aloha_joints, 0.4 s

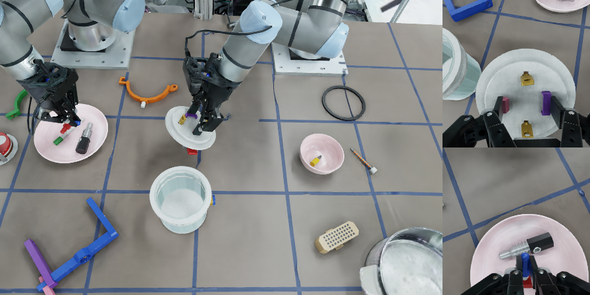R joints 63 -98 141 -133 -74 -96, 385 -335 83, 11 26 -96, 93 -37 1, 12. L joints -110 -99 -126 -25 69 53, 416 -14 132, 18 -43 -88, -96 -26 -7, 62. Camera 876 14 801, -50 5 -86, 1 100 5
[-1.913, -1.725, -2.199, -0.444, 1.212, 0.931, 0.71, 1.097, -1.709, 2.454, -2.317, -1.285, -1.682, 0.14]

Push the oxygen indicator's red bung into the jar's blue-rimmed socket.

[-2.085, -1.773, -2.102, -0.827, 1.562, 1.053, 0.25, 1.097, -1.709, 2.454, -2.317, -1.285, -1.682, 0.00]
